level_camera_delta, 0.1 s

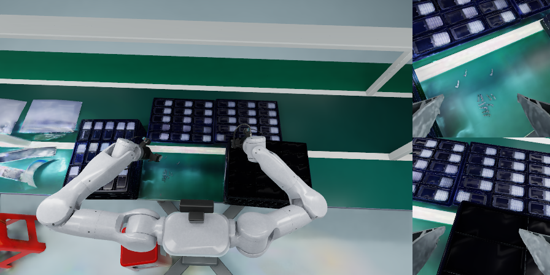R 198 1059 530, -5 83 55, 99 -2 11, 82. L -257 1111 473, 31 89 34, 88 -13 -47, 83. Camera 1338, 1 89 46, 100 -1 0

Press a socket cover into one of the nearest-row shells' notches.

L489506475482497509500
